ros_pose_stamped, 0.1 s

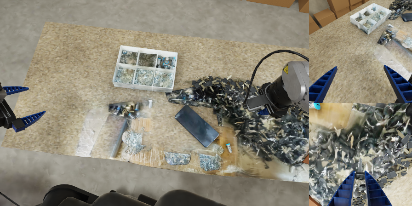R 520 -242 73, 0 1 -100, 83 56 1, 20. L 243 509 172, 70 -40 -59, -51 -86 -2, 102. Camera 129 62 845, 34 10 -94, 33 -94 2
right_pose: {position: {x: 0.5202, y: -0.2415, z: 0.0732}, orientation: {x: -0.471, y: -0.882, z: -0.003, w: 0.000}}
right_gripper: {position: 0.0201}
left_pose: {position: {x: 0.2429, y: 0.5093, z: 0.1715}, orientation: {x: 0.860, y: -0.240, z: 0.437, w: 0.112}}
left_gripper: {position: 0.1022}

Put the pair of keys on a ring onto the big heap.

right_pose: {position: {x: 0.5192, y: -0.2751, z: 0.0712}, orientation: {x: -0.503, y: -0.864, z: -0.003, w: 0.001}}
right_gripper: {position: 0.0000}
